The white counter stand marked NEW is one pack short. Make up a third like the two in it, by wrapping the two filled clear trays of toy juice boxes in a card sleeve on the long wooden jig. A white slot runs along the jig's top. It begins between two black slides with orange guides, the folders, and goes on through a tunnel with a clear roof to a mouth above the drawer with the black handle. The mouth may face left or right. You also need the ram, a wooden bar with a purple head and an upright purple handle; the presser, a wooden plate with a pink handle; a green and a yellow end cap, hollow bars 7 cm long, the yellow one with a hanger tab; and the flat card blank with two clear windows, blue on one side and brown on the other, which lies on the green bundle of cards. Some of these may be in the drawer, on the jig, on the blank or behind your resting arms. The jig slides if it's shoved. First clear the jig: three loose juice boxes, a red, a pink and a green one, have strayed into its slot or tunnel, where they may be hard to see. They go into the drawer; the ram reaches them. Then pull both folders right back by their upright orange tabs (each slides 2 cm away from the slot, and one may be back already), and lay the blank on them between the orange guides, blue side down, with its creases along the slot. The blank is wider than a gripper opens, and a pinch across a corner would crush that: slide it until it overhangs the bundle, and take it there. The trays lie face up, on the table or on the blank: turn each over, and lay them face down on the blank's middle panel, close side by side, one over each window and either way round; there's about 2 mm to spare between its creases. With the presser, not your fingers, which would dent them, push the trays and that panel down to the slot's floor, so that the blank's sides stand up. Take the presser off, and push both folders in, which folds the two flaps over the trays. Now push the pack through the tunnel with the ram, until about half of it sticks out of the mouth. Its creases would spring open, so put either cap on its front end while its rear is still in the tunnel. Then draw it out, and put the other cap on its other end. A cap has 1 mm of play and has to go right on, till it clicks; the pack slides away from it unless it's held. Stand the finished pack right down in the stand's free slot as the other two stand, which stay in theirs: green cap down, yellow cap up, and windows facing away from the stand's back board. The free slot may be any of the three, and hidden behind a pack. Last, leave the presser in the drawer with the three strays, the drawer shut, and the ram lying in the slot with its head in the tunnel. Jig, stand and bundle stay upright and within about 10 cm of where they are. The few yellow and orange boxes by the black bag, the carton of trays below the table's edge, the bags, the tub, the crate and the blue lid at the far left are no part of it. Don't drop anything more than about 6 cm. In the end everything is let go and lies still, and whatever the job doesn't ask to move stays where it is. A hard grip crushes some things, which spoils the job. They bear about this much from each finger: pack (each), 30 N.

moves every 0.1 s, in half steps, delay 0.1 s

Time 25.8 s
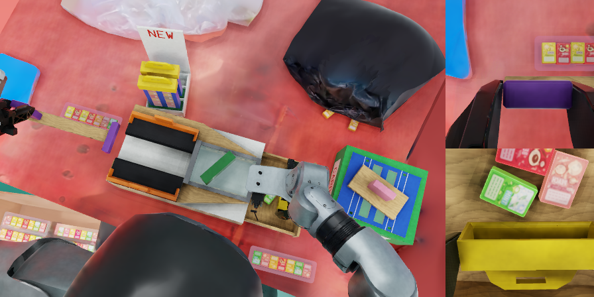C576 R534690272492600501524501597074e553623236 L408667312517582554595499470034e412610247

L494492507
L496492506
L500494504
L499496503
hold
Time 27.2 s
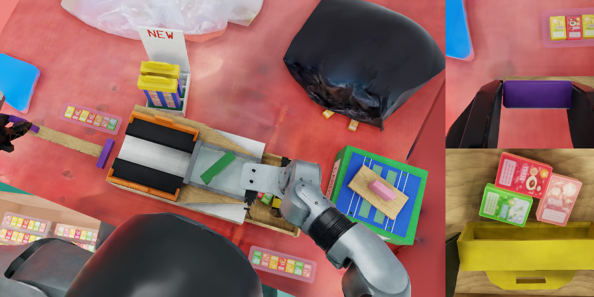C576 R532690273492600501525501597074e552623237 L405675307520581556594501466034e413615244

R498456501 L494564481494502502490
R498426501501494502490 L495544485
R494406501502488504490 L497530488
R480408500502458504490 L498520490
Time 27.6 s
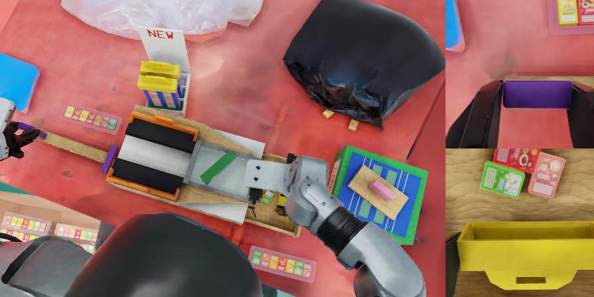C576 R534681274494600502523499597074e555618237 L404683306519581556594501466034e415621245

R469422498501432502490 L501516493
R462438499500412500490 L502512490
R464448498502408499490 L503510492
R467466499502406499490 L504508494497500499521
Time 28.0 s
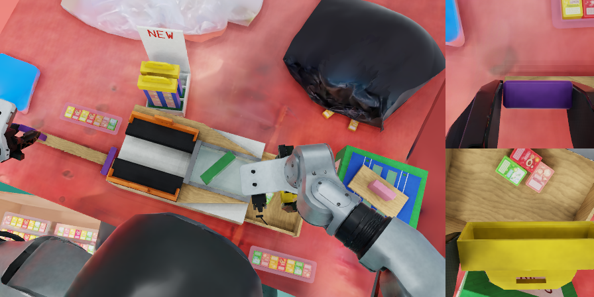C576 R531667274493600501486498599074e558608238 L403685305519581555594502465034e415622246

R470480500502406499490 L504508494497500499521
R470494502501406497490 L504508494497500499514
R470498502502406499490 L502506495
R473502503502406499490 L501504497
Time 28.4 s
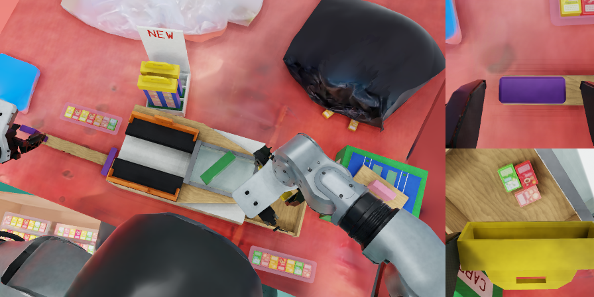C576 R526664274494600499435497576074e557604240 L404685305519581555594501465054e415622246

R475502502502408499490
R475502502501408497490
R477502501501408497490
R479502502501408497490
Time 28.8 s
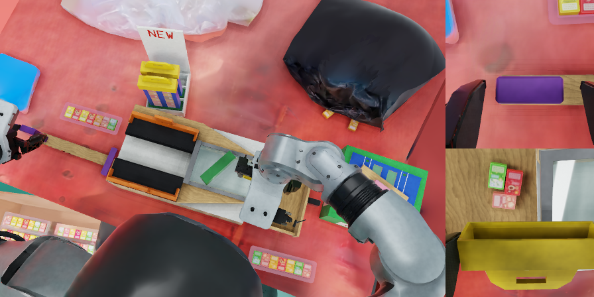C576 R521664275495600498405496530074e552603245 L404686305520582554594501465054e415622246

R481502502501410497490
R481502502501410497490
R482500504504410498490
R485500505503410497490
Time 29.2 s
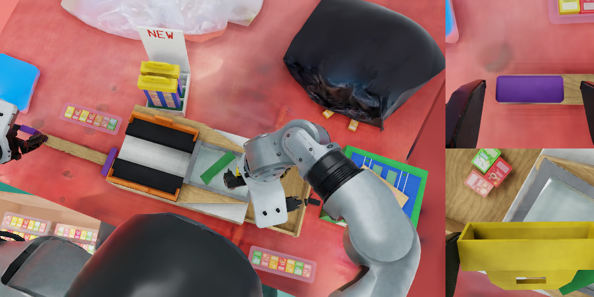C576 R516665276496600497403496474074e545603250 L404686304520582554594501465054e415622246

R485498506504410494490
R494514507504442494490
R503530507505472496490
R502530504502494499490e494500502
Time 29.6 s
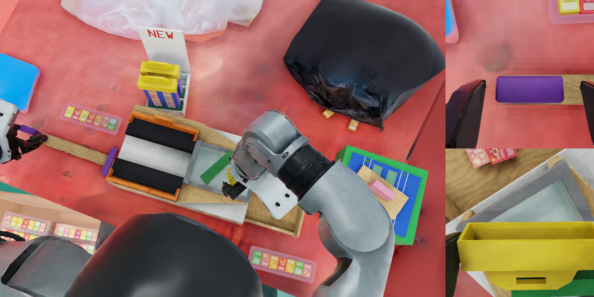C576 R514668277499600498424498435074e539604253 L404686305520582554594501465054e415623246

R498522501e493492503
R497512497
R496510495
R495504498
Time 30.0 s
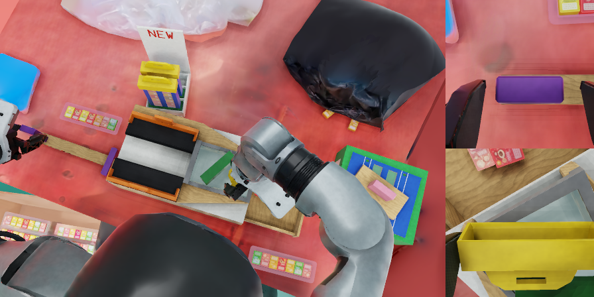C576 R515671277500600500425500434074e539604253 L404686305520582554594501465054e415623246

R495502498
R497500497498498501514
R497500497498498501509
R497500497498498501506
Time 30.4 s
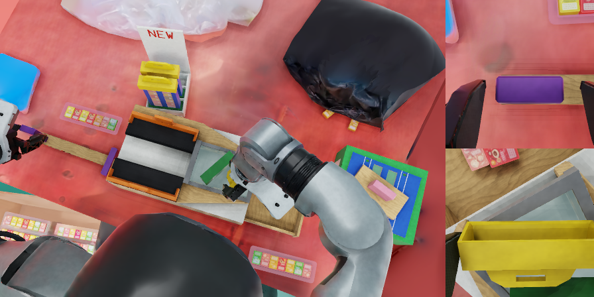C576 R514672277498600499425498434078e539604253 L404686305520582554594501465054e415623246

hold
hold
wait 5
R500474500 L497476488
R501450502 L493452479
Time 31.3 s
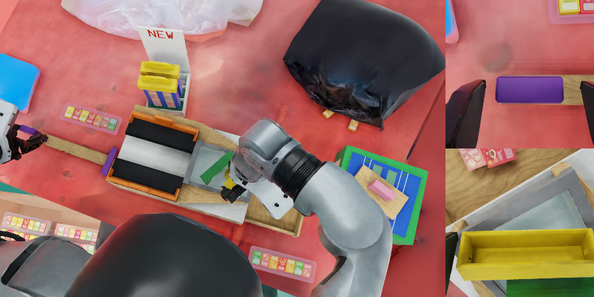C576 R514671277499600499426499433081e540603253 L403686303519582553594501465054e414620244

R520444496498530501500 L519420479503514497500
R537452490495560504500 L550402489508528492500
R553470486493586509500e555478472 L594414496510552487518
R555484487494598511500e558480464 L627432506511568484518
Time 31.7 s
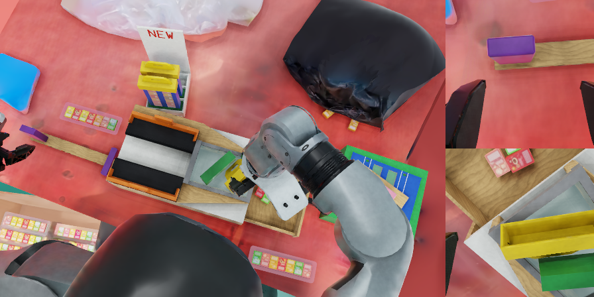C576 R522662277500600499410499457081e545599250 L408673296528583548587499452062e411610239

R562496486495604509492 L642446506511580486509
R562498486493604509492 L638456497509582490500e499492513
R564500487493604509484 L637464493508582488500e501502523
R565500489493604509484 L632472488506580489500
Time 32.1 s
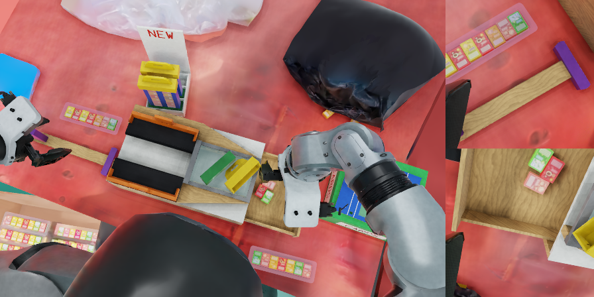C576 R535661276496600499402497519068e555596242 L433665297555577532554496416071e411606242

R568500490494604507484 L630482483505580491500
R570500491494604507484 L628490477503580492500
R571500493494606507484 L627496475502580490500
R573502492497606508484 L624502474500578491500
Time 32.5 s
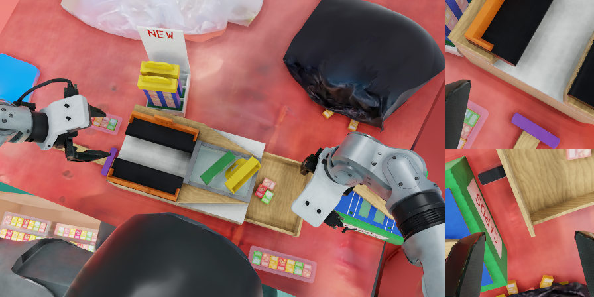C576 R548660274494600500432496573043e561596234 L457661295569573503505499400071e414608252

R575504491497606508491e521514463 L597512473498564494500
R577506491496606506500e517518469 L569524468493550499500
R575504498499606507500 L530528469489528505500
R579500501500608504500 L505520482492512506500
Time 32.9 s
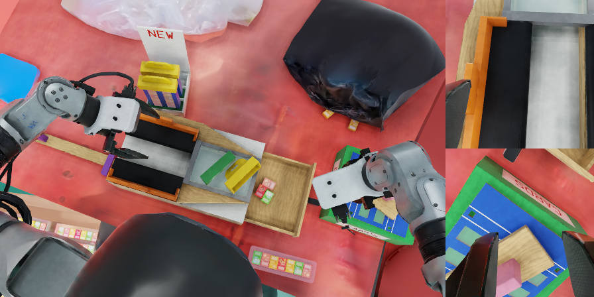C576 R561662273493600502488497599035e564598229 L474662293570569480472501404071e419612262

R583504496498608505500 L494510492495502504500
R584506492498608505500
R573506492498592505500 L503496503
R558504492500576504500 L503496503
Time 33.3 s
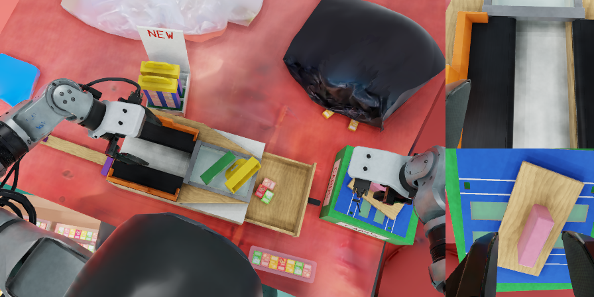C576 R575663272494600505547499588035e565600228 L472663291568570478471498404071e419614263

R533502495500546504500 L503496503
R515500495499522503500
R503500497501508502500
R503502497
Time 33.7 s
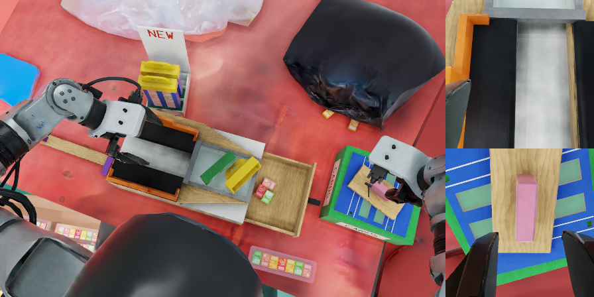C576 R579663272494600506562499578035e564601229 L473663291568570478471498404071e419614263

hold
hold
hold
hold
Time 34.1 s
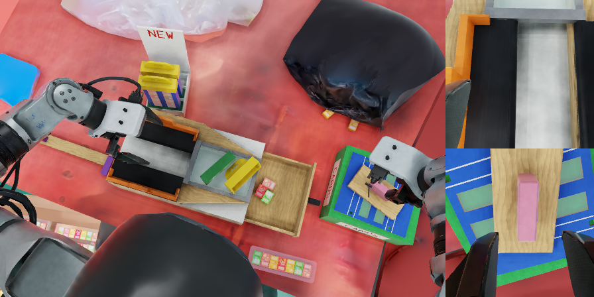C576 R579664272494600506563499577035e564601229 L473663292568570478471498404071e419614263

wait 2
R498510501 L500508500
R496520502499498498500 L500514500
R495538504 L499528498501500502500
R496546506 L498534496
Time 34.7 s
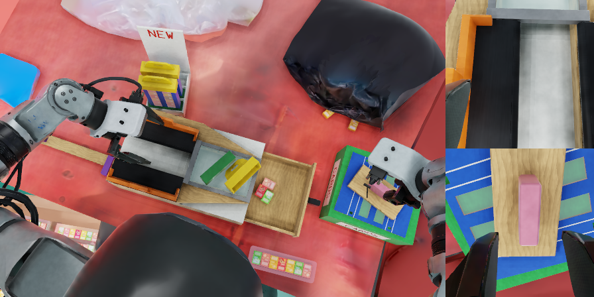C576 R579666272493600506564500577035e564603230 L473664292569569478471499404071e420615263

R499534503 L497528499
R503524503 L497516503
R501522502 L500508509
R500520500 L502504514
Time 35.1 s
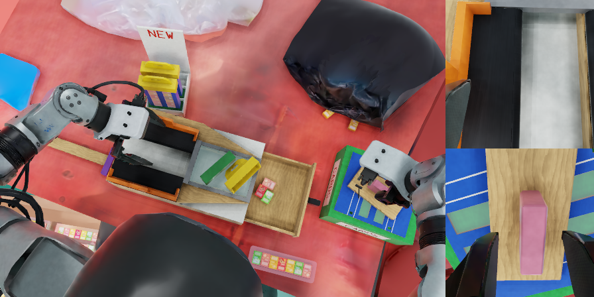C576 R578673272493600506564500577035e563606231 L474668293569570479471499404071e421618264

R500514500 L503504516
R500510500 L499506513
R500506500499498498492 L499506513
R500504500499498498492 L500506511
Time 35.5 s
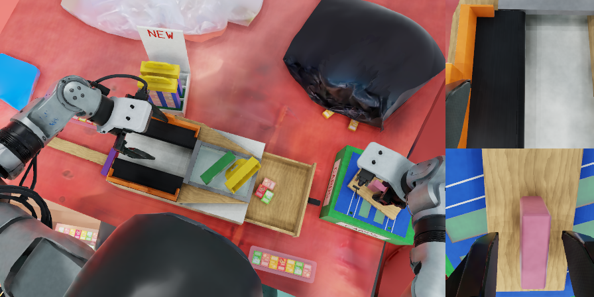C576 R578674272493600506564499577033e562608232 L474668295568569478471499404071e423620265

R500502500499498498484 L501504513
R500502500499498498484 L500504511
R499502498499498498486 L500504511
R499502498499498498490 L500504511
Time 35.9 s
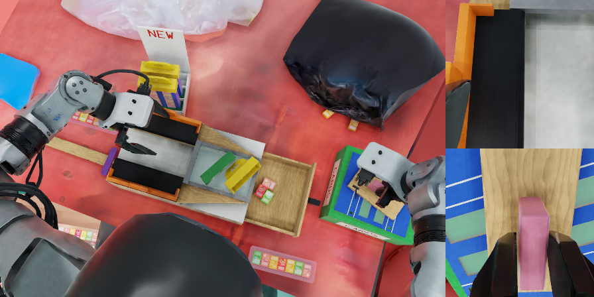C576 R578674273493600507564499577014e562608232 L475668297568570478471499404071e424621266

R499502498499498498490 L500504509
R502502499497500499494 L499504507
R500502500497500499494 L501504506
R499502498498500501494 L501504506
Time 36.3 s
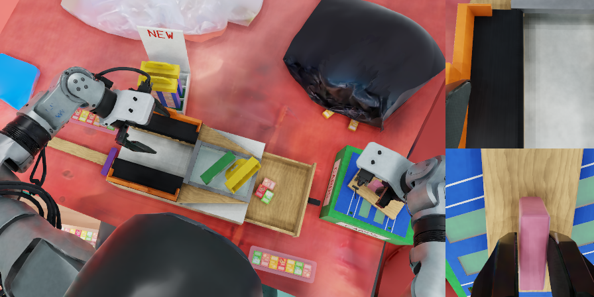C576 R578674273494600506563499577014e562608232 L475668297568570476469497405070e425622267

L501504506
L501504506
L501504506
L501504506
L501504506
L501502506
L501502506
L501502506
L501502506
L501502506
R500482496500502500490 L501504506
R499464494500504500490 L501504506
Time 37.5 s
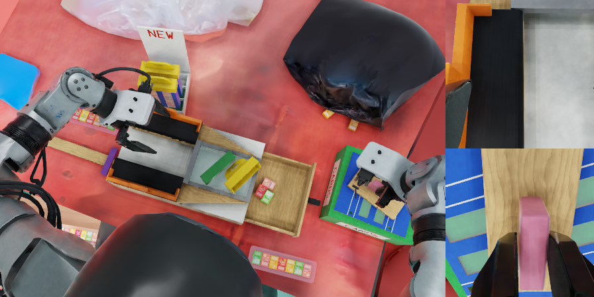C576 R578674272494600506563499578014e562607231 L475668297568570476469497405070e425622267

R500464461501530502490 L501502506
R502472434503554501490 L501502506
R497484414503570503490 L501502506
R490492413504572505490 L501502506
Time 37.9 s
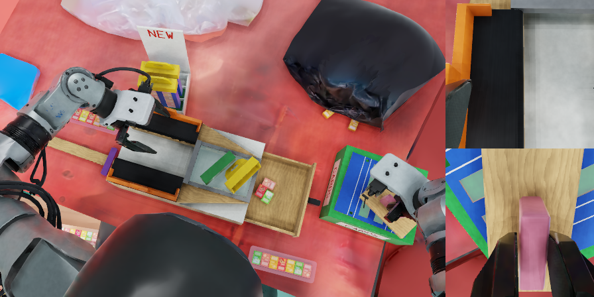C576 R581670263498600506578498562014e566602223 L475668297568570476469497405070e425622267

R492494412504574505490 L501502506
R495492413504574505490 L501502506
R495502419506572504490 L499502507
R497512423506570504490 L501502506
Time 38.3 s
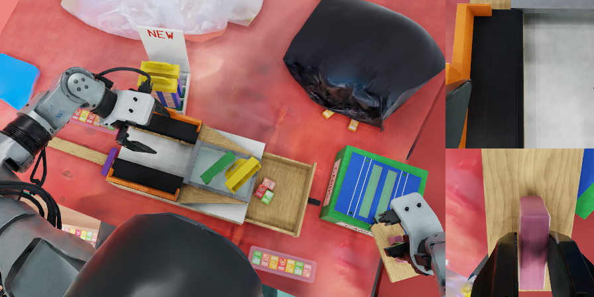C576 R582671242502600506599498516014e568599209 L475668297568570476469497405070e425622267

R497536438508560503490 L499504507
R499552452507552501490 L499504507
R503566462509546500490 L499502507
R509570461508544499490e496544480 L501502506
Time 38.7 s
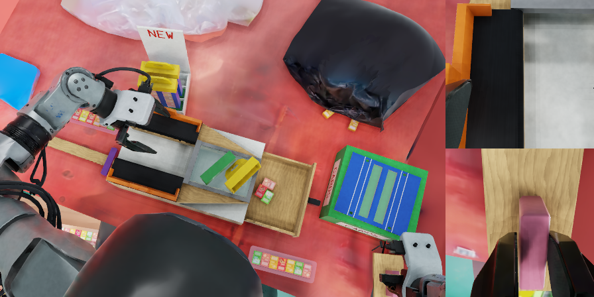C576 R581681229502600505598499483014e568602202 L475668297568570476469497405070e425622267

R508560479506528499490e497544488 L501502506
R512544503507514497490 L501502506
R517520519508504494490 L501502506
R514512503 L501502506
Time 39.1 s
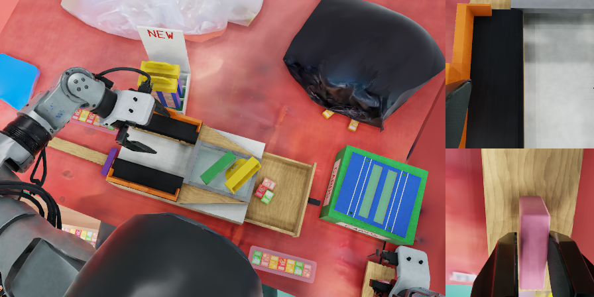C576 R580691226502600507596500471014e567608201 L475668297568570476469497405070e425622267

R511504500 L501502506
R506504499 L499502507
R504502498 L499502507
R504500498 L499502507
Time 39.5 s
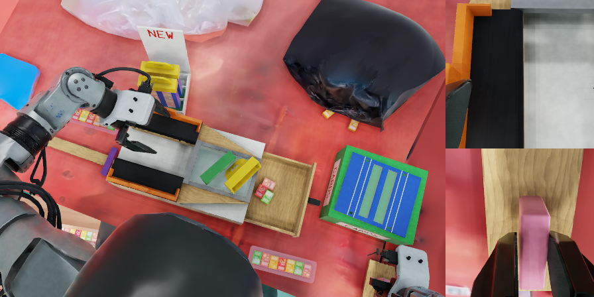C576 R581692226503600508596499471014e567609201 L475668297568570476469497405070e425622267

R503500497500502500521 L501502506
R504500498500502500521 L501502506
R504498498500502500515 L501502506
L499502507
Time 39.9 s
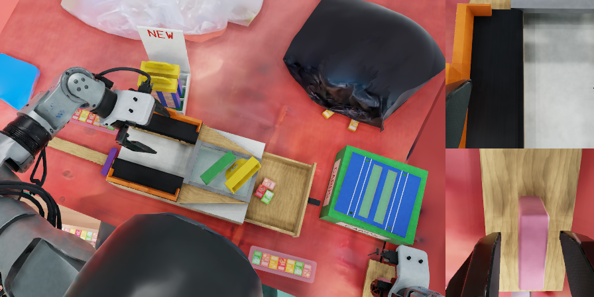C576 R581692226504600508595499470033e567610201 L475668297568570476469497405070e425622267

L499504507
L499502507
L501502506
L501502506
L501502506
L501502506
L501502506
L501502506
L501502506
L501502506
L501502506
L501502506
L501502506
L501502506
L501502506
L501502506
R498474501 L497490499504498500500
R498446501 L494476492
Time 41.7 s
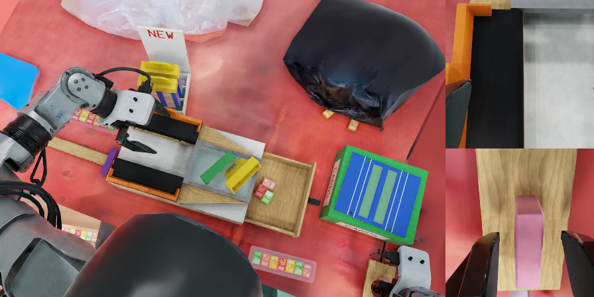C576 R582692226504600507595498470033e567608201 L475668297568570476469498405070e424621267

R482416530511502500516 L482452493
R465402561519502498516 L479430492
R462414599525504498508 L479434496
R468434623525504498500 L483444496498504494500
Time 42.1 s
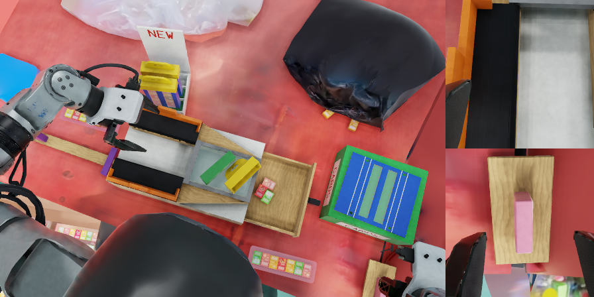C576 R581677231508599513595497468048e567600199 L470662297566572480472499404071e421615265

R487460635523504497500 L495464498500504496500
R501478637518504496500 L499480498
R518492636515506495500e500562590 L501490497
R530498633515508494500e487554601 L500494496
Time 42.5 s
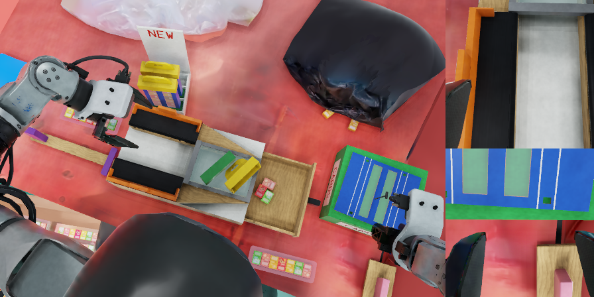C576 R578671256509596526594500467049e568603209 L469657297567571480472500404071e420611264

R541504630513508490500 L500494496
R548504630513508490500 L500496496
R546512600507508491500
R546514571502508490500
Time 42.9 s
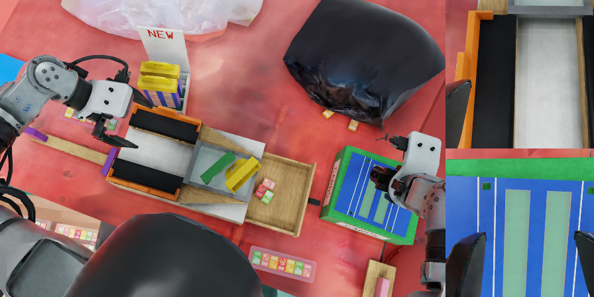C576 R581672281511593535594502465049e563611229 L469656297567571479471500404071e420611264

R539506533500506491500
R538496501497504488500
R532490493498502490500
R506490508500496496500
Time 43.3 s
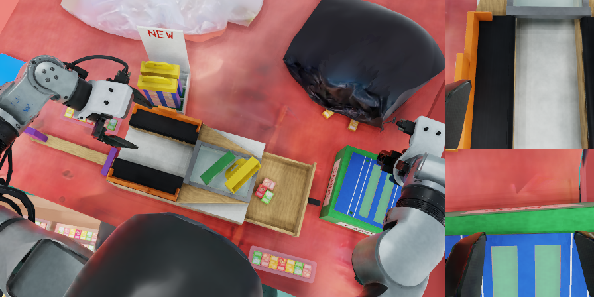C576 R586675286514593535592501460049e552611243 L469656297567571479471500404071e420611264

R502488514500494496500e502496499
R502488514500494496500e504494498
R498492512
R499496507
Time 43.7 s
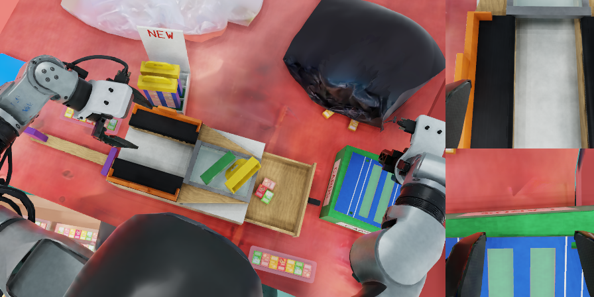C576 R586674287516592535592499461049e551611244 L469656297567571479471500404071e420611264

R497498503
Re507500495
Re508500492
Re508500492
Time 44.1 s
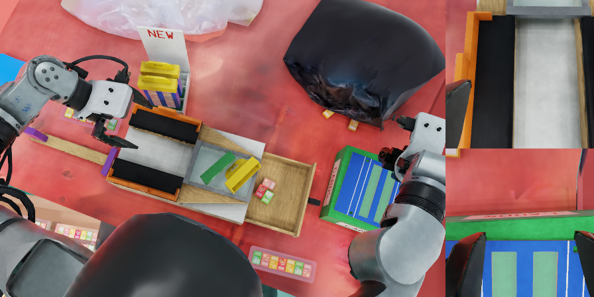C576 R586673288516592535593499462049e551611244 L469656297567571479471500404071e420611264

Re508500492
Re508500492
Re508500492
R501502502
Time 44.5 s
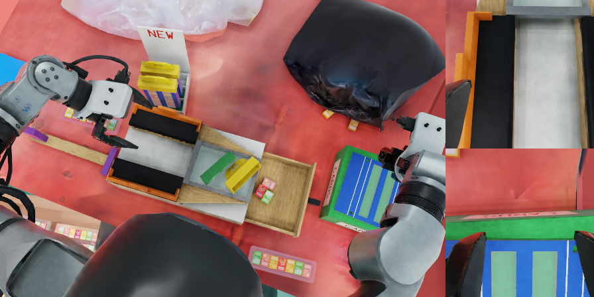C576 R586673288516592535593499462049e551611244 L469656297567571479471500404071e420611264

R499502503
hold
hold
hold
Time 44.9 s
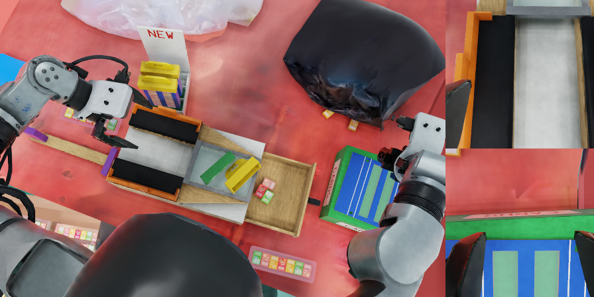C576 R586673288515592535593499462049e551611244 L469656297567571479471500404071e419610264

hold
L488500488499488503500
L475502474500476504500
L464494457502462506500
L466478458513452501500
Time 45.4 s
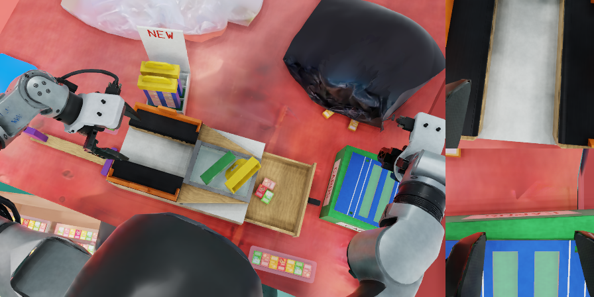C576 R586673288515592536593499462049e551611244 L463660291565574481481492402071e417606259

L468466477520456502500
L469472489522466510500
L480488494510482509500
L488498497504492505500
